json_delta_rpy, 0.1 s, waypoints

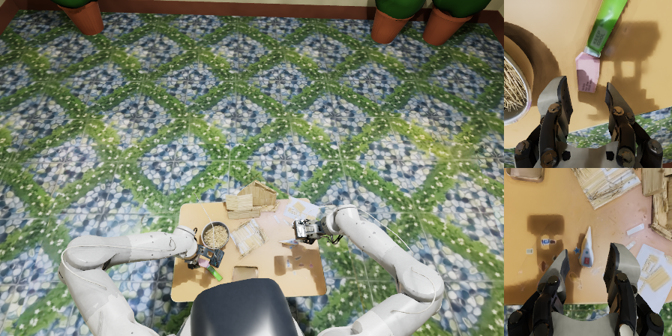R 401 -212 123, -3 68 -73, 100 8 4, 44. L 306 191 35, -8 -17 -98, -95 30 3, 43. Camera 72 -11 1275, 49 -1 -87, 1 -100 2

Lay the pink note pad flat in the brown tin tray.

{"right": {"position": {"x": 0.5, "y": 0.3, "z": 0.6}, "rotation": {"roll": 0.2, "pitch": -0.1, "yaw": 0.2}}, "left": {"position": {"x": 1.1, "y": 0.6, "z": -0.7}, "rotation": {"roll": 0.5, "pitch": -0.1, "yaw": -0.1}, "grip": 0.35}}
